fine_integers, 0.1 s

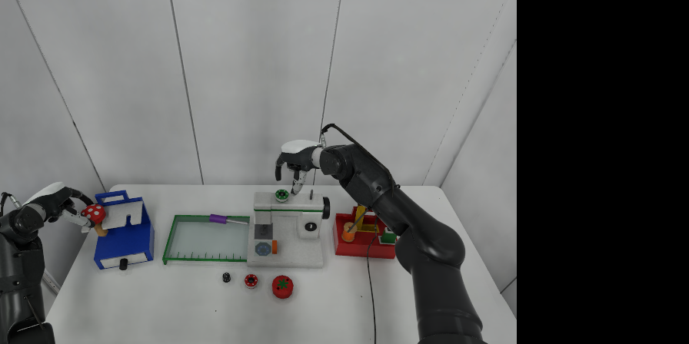R 626 -63 219, -28 43 -86, 84 54 0, 53, tips -62 115 175, -56 191 167, -41 122 106, -59 127 97, -85 124 93. L 553 453 185, 18 -45 -87, 93 37 0, 60, tips -4 113 189, -5 193 181, 5 124 115, 24 130 113, 45 130 116. Camera 9 5 828, 74 1 -67, 0 -100 -1
62592,-6297,21920,-12771,-23231,-3443,5295,-6187,11497,17543,-5558,19093,16665,-4068,12192,10570,-5851,12725,9727,-8522,12380,9270,55254,45282,18543,15066,22326,-3916,5950,-447,11280,18864,-536,19256,18147,470,12373,11466,2354,12973,11279,4457,13014,11634

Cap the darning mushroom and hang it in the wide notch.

62588,-6301,21915,-12782,-23215,-3437,5815,-6178,11550,17537,-5555,19069,16667,-4067,12192,10569,-5848,12725,9721,-8516,12379,9259,55148,45175,17638,14989,22393,-4055,1311,-440,11196,18875,-536,19196,18149,469,12373,11466,2354,12973,11279,4457,13014,11632
